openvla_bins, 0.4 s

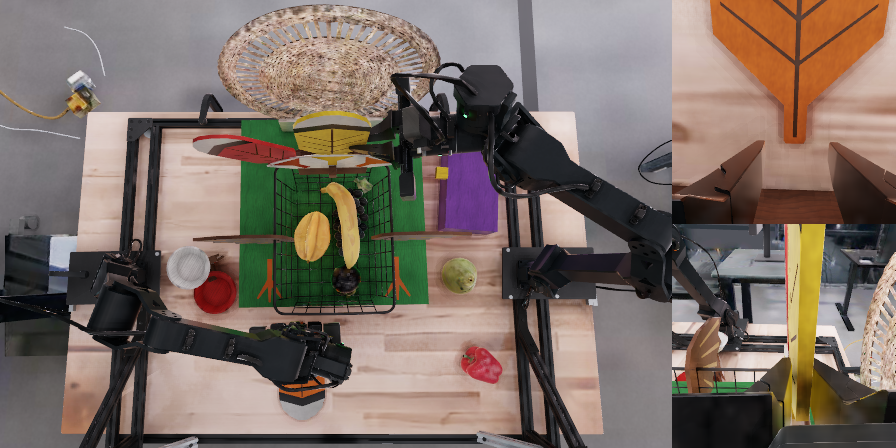R 32 -123 592, -97 5 25, -2 -100 9, 6. L -82 236 839, -1 13 99, -100 4 -2, 32. Camera 920, 1 -13 -99

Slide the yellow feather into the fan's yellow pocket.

128 129 133 128 128 128 0 128 128 128 128 128 128 103
